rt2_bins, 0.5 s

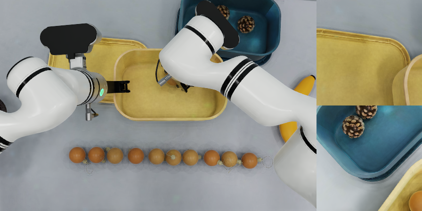R 436 -56 67, 21 0 -98, -75 -64 -16, 36. L 402 72 89, 30 -25 -92, -3 -97 25, 4. Camera 154 15 857, 26 -4 -96, -1 -100 4

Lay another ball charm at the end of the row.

0 122 128 149 129 128 129 193 128 128 128 128 128 128 255
